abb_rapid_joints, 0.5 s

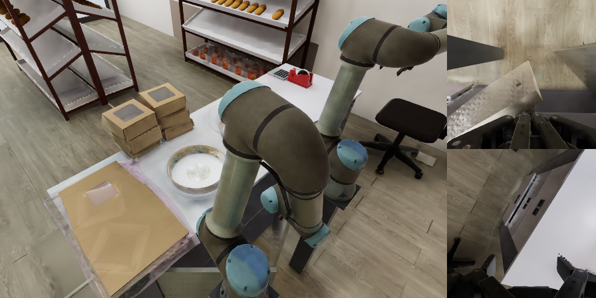R joints -10 -81 85 -95 -72 -39, 113 -891 689, 31 -6 -95, 83 50 24, 88. L joints -13 -78 148 -162 -83 -102, 90 -55 336, 12 -6 -99, 1 100 -6, 0. Camera -142 542 1275, 51 -52 -68, -71 -70 0
T_ROB_R: MoveAbsJ [-10.2,-81.5,85.5,-94.9,-71.8,-39.3], vmax, fine, tool0;
T_ROB_R: g_MoveTo 87.6;
T_ROB_L: MoveAbsJ [-13.0,-77.9,147.8,-162.2,-82.6,-102.2], vmax, fine, tool0;
T_ROB_L: g_MoveTo 0.3;

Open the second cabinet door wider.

T_ROB_L: MoveAbsJ [-16.1,-76.7,146.1,-162.1,-83.7,-105.5], vmax, fine, tool0;
T_ROB_L: g_MoveTo 0.0;
